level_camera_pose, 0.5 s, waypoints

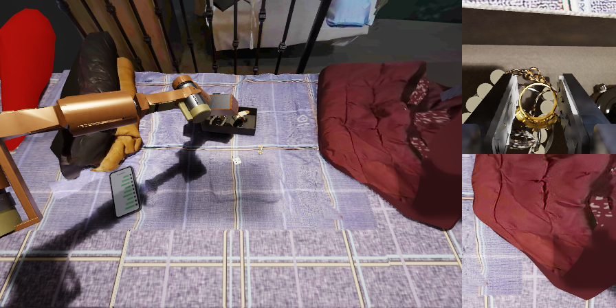R 461 259 258, 0 96 28, 100 -1 2, 84. L -34 543 439, 26 87 42, 97 -21 -16, 18. Camera 586, 0 89 45, 100 0 0
R615565315500596528600499502084 L492636360526587542597479484018

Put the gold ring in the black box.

R616565315 L491634359525587542597480484033
